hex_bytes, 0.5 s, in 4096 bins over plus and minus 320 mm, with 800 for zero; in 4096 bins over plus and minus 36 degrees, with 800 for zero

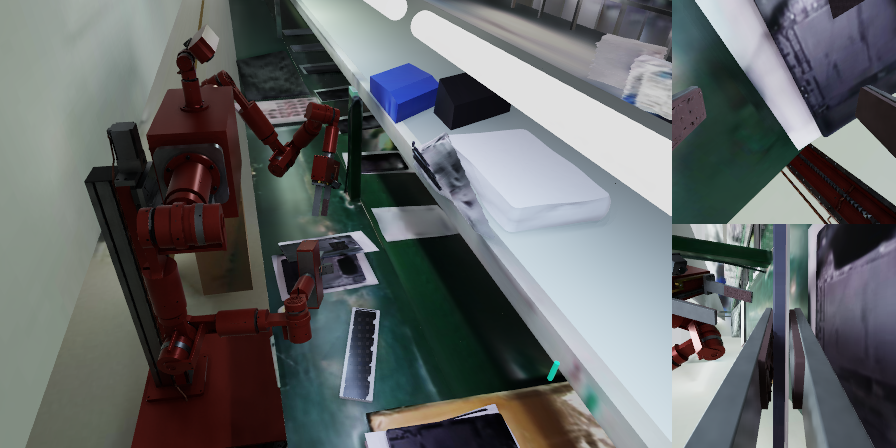R -46 830 1051, 15 29 95, 8 95 -30, 7. L -50 801 1238, -15 85 -51, -24 -53 -81, 94. Camera 925, 0 56 83, 100 0 0

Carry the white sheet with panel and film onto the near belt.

80E7F5806800800800FFF8007FD7FA80080080000B
